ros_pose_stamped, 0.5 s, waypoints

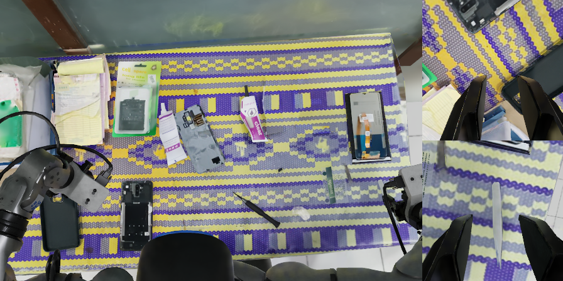R 157 -426 62, 40 6 -92, 19 -98 2, 41. L 203 233 120, -8 -11 -99, -81 59 0, 28. Camera 109 -22 937, 21 -1 -98, -4 -100 0
right_pose: {position: {x: 0.1569, y: -0.4263, z: 0.0619}, orientation: {x: -0.974, y: -0.097, z: -0.205, w: 0.011}}
right_gripper: {position: 0.0409}
left_pose: {position: {x: 0.2027, y: 0.2331, z: 0.1198}, orientation: {x: 0.453, y: -0.889, z: 0.031, w: 0.061}}
left_gripper: {position: 0.0283}

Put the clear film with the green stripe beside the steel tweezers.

right_pose: {position: {x: 0.1703, y: -0.3613, z: 0.0735}, orientation: {x: -0.978, y: -0.059, z: -0.198, w: 0.017}}
right_gripper: {position: 0.0797}
left_pose: {position: {x: 0.2029, y: 0.2331, z: 0.1198}, orientation: {x: 0.453, y: -0.889, z: 0.032, w: 0.061}}
left_gripper: {position: 0.0295}
